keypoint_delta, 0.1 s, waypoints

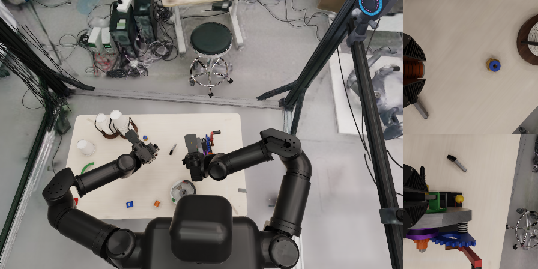R -47 1097 342, -10 86 49, 98 0 19, 12. L -263 1211 395, 2 95 33, 77 -22 59, 23. Camera 1288, -1 93 38, 100 1 0

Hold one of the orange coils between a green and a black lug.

R500500500512499502488499498 L516490504494505481529496507
